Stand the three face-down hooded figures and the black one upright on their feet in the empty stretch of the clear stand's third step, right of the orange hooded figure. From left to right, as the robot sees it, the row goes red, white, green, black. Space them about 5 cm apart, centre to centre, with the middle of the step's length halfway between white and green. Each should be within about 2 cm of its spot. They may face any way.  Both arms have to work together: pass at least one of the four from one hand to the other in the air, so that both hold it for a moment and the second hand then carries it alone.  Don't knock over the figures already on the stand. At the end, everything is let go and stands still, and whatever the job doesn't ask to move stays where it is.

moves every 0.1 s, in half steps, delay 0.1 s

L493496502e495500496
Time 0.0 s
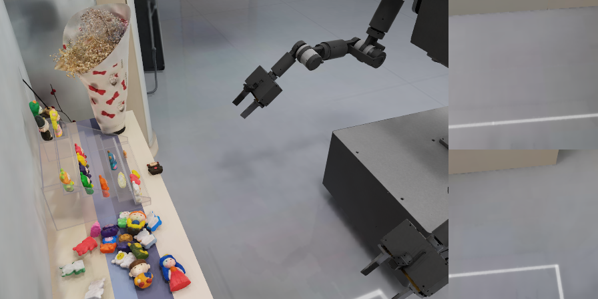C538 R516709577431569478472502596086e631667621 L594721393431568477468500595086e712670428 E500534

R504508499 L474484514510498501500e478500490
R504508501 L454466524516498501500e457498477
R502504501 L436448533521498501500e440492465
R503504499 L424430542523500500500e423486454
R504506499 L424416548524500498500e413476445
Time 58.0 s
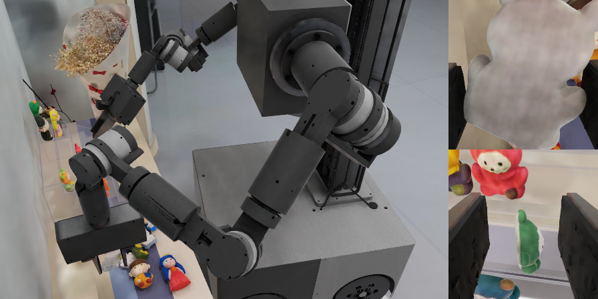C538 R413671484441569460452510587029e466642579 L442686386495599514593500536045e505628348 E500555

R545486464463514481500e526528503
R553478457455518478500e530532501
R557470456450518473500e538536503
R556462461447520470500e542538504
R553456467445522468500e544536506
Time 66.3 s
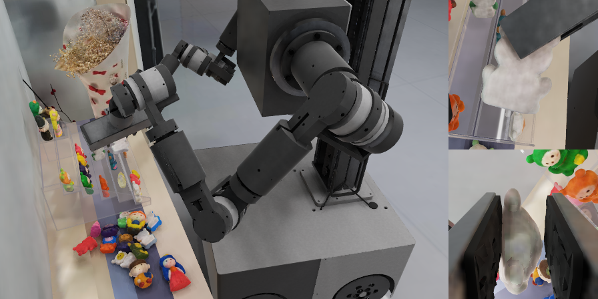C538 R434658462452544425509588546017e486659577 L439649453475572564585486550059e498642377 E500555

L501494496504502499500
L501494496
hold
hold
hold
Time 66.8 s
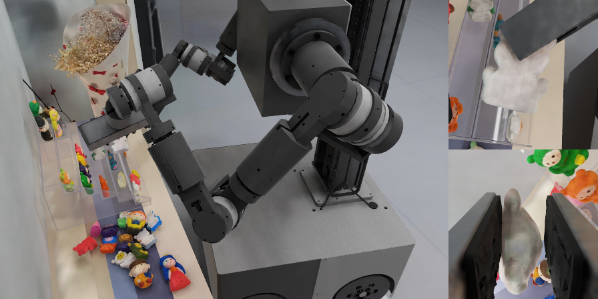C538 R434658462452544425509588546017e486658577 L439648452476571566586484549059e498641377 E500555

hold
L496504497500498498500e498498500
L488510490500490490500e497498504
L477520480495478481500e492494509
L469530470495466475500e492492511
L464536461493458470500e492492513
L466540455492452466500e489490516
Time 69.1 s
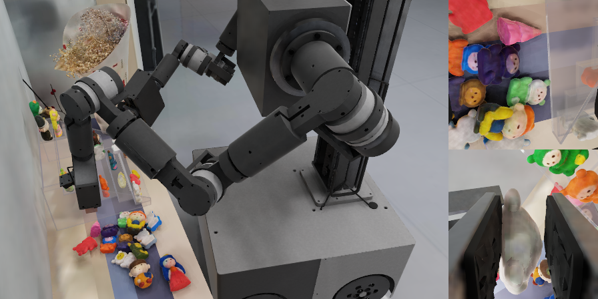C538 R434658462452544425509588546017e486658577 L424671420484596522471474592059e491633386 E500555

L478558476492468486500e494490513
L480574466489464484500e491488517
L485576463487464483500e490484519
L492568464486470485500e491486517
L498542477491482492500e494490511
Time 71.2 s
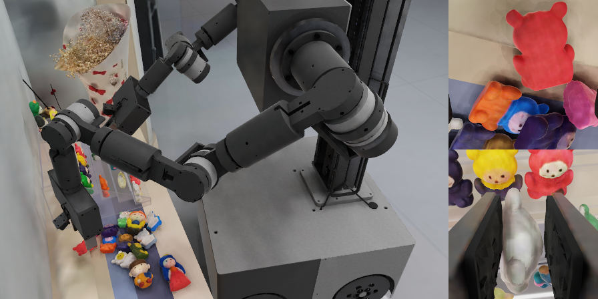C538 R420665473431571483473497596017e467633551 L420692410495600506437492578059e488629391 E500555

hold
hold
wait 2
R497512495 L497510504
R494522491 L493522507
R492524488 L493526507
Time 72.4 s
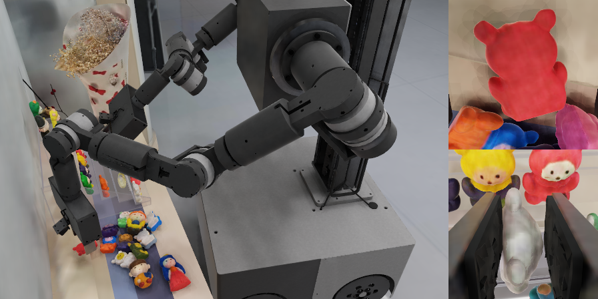C538 R417671471430570486473493596017e468632548 L418700412495600506438492578059e487627391 E500555

R500516498 L502514502
R500516500 L500514502e498498487
R500514500 L502514502e497496485
R500512500 L502512500
R500512500 L500510502
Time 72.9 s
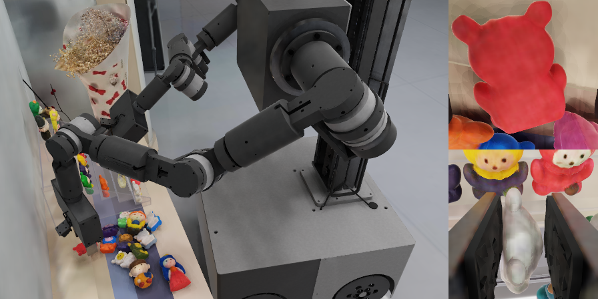C538 R417675470430570485473493596017e469634548 L418703414495600506439492578059e486626390 E500555

R500510500 L500510502
R500510500 L502508500
R500508500 L502508500
R500508500 L500508500e496494489
R498508500 L500506502e496492487
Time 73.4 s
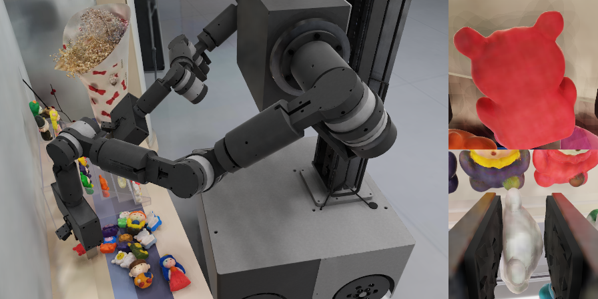C538 R417677470430570485473493596017e470635549 L418705413495600506438492578059e487627390 E500555

L501502504
R500504500
R500506500
R500506500
R500506500
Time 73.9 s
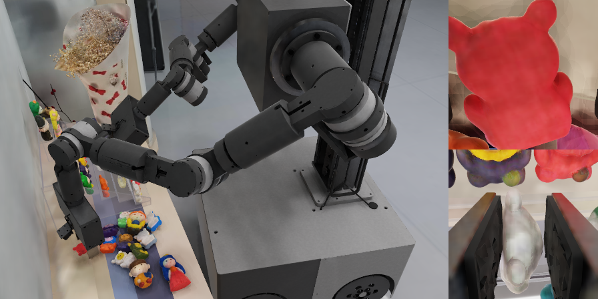C538 R417679470430570485473493596017e470635549 L418706415495600506439492579059e486626389 E500555

R500508500
R500508500 Le496492487
R500508500 Le497490485
R500506500
hold
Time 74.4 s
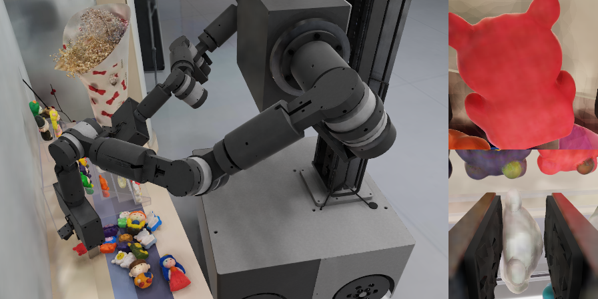C538 R417681470430570485473493596017e471636549 L418706415495600506439492578059e485624388 E500555

hold
hold
hold
R500500500498500500515 L500502500500500500495
R500500500498500500515 L500502500500500500495
L500500500500500500494
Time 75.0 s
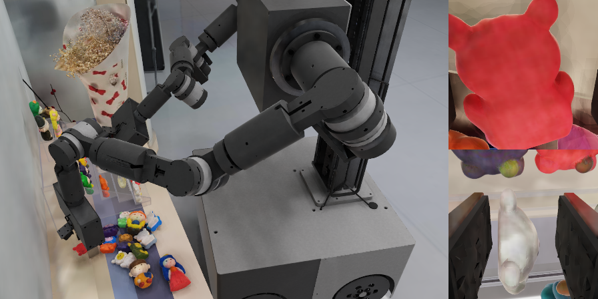C538 R417681471430570485473493596029e471636549 L418706415495600506439492578056e485624388 E500555

L500500500500500500494
L500500498500500500494
L500500500500500500494
L500500500500500500494
L500500500500500500494
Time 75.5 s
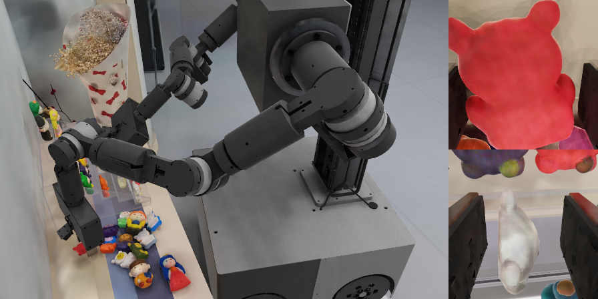C538 R417681471430570485473494596031e471636549 L418706414495600506438492578044e485624387 E500555

L500502500500500500494
L500502500500500500494
L500500500500500500495
L500500500500500500507
R502498500 L504488501
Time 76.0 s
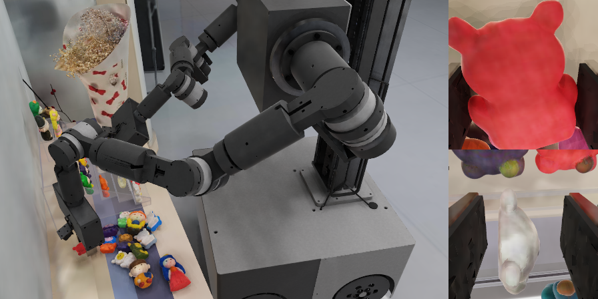C538 R417681471430570485473494596031e471636549 L418706414495600506438492578041e486624387 E500555

R504494501 L508476503
R506492503 L508476501
R506492503 L508476501
R506494503 L508474503
R506494503 L508474503
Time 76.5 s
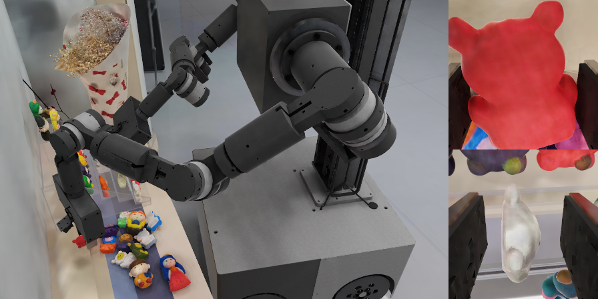C538 R418680471430570484472494596031e470636550 L419699415494600507438491578041e486625385 E500555

R506492503 L508476503
R504494501 L506480501e499492486
R504494501 L506480501e497490485
R506492503 L508476501
R506492503 L508474501
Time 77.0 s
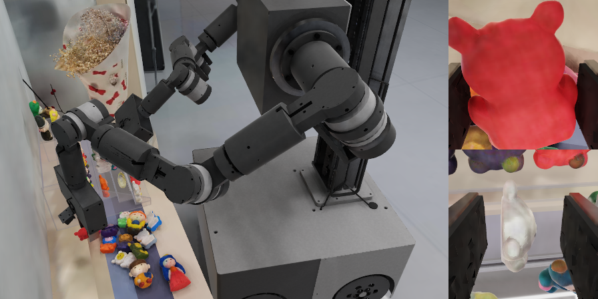C538 R420678471430570485473494596031e470636550 L421693416495600507438491578041e486624382 E500555

R506494503 L508474501
R506494501 L508474503
R506492501e494490497 L508474503
R506492503e492490499 L508476503
R504494503 L506480501
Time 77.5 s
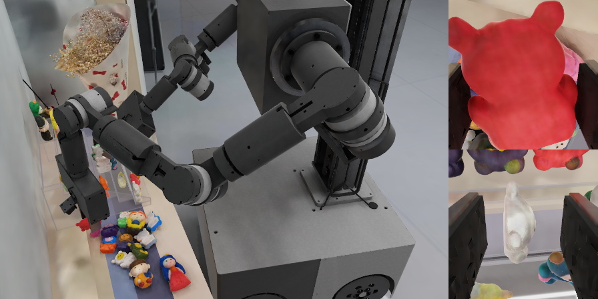C538 R421676472430570484473494596031e470635550 L423687417495600506438492578041e486623381 E500555

R504494503 L506482501
R504494501 L506482503
R504496501 L504482503
R504496501 L504484501
R502496502 L504486501
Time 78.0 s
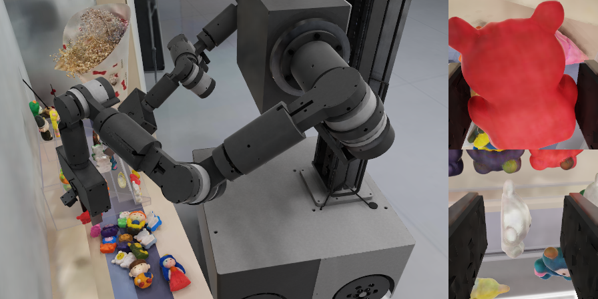C538 R422675472430570485473494596031e469635550 L425682417495600506439492578041e485621380 E500555

R502496502 L504488501
R504498501 L504490501
R504498501 L504490501
L502492502
R502498500 L502492502
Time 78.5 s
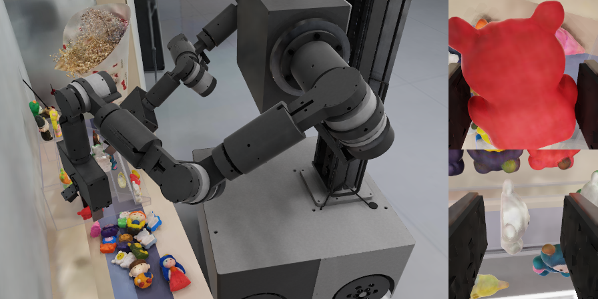C538 R423674473430570485473494596031e469635550 L426678418495600506439492578041e485620379 E500555

L502492500
R500498500 L502494500
R502498502 L502494500
R502498502 L502494500
R502498500 L502494500
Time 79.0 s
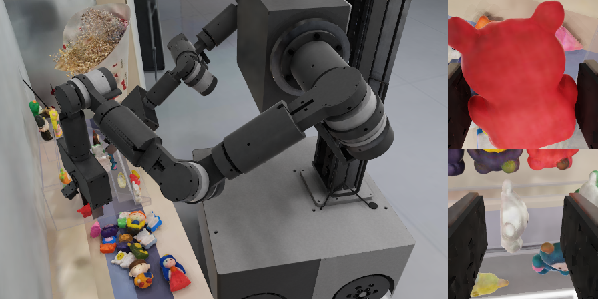C538 R423673473430570485473494596031e469635550 L426676418495600506439492578041e485620379 E500555

L502492500
R502498500 L502492500
L502494502
R502498500 L502494500
L502494500
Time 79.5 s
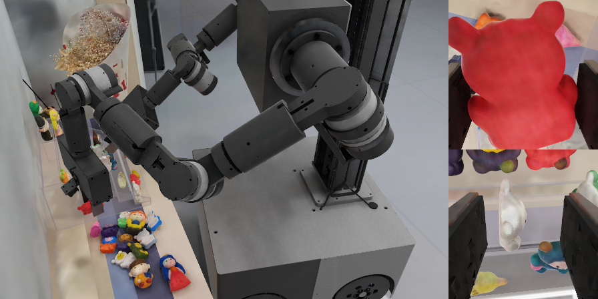C538 R424673473430570485473494596031e469635550 L427674418495600506438492578041e485619379 E500555

L502496500
hold
hold
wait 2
R507506493495500495500e501506504
R531522475477496480500e506522521
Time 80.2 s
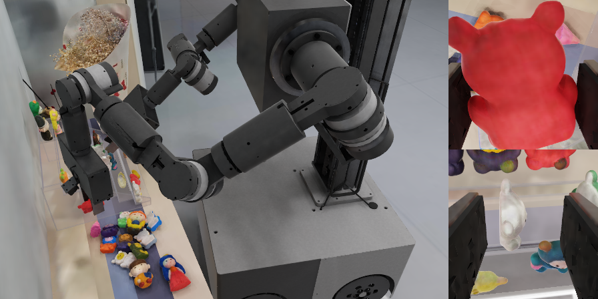C538 R424672473430570485473494596031e469636551 L427674418495600506439492578041e485619379 E500555

R555528455456492462500e512544545
R569514447440494452500e521558561
R564480449426500448500e531564573
R548444462422504451500e541564579
R525416488424510460500e547560578
